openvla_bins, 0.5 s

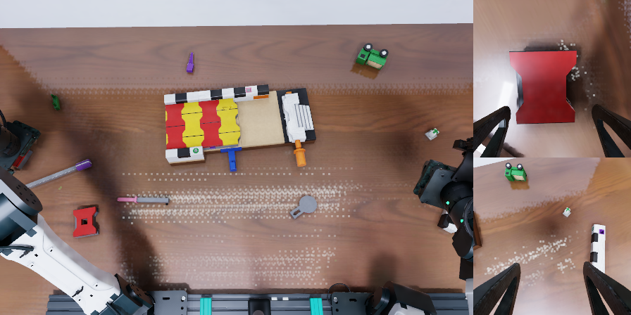R 382 27 612, 26 -38 89, 94 30 -14, 62. L -545 -6 842, -23 24 94, 40 -86 31, 84. Camera 794, -2 -35 -93

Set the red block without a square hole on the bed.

128 128 128 128 128 128 174 128 128 128 128 128 129 235
